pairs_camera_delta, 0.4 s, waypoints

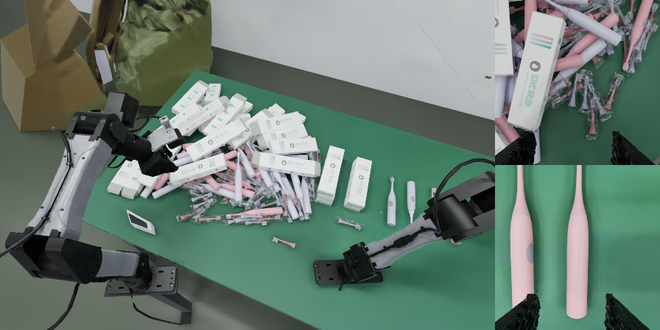R 697 152 827, 11 30 95, 95 25 -19, 43. L -211 -8 740, 47 28 84, 45 74 -50, 50. Camera 884, 0 -56 -83

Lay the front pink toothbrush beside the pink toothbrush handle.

R: position x=-81 y=-72 z=-38 rotation rx=+4.4 ry=-0.3 rz=+0.3 grip=+1 | L: position x=+0 y=+0 z=+0 rotation rx=+0.2 ry=-0.5 rz=-0.6 grip=+1
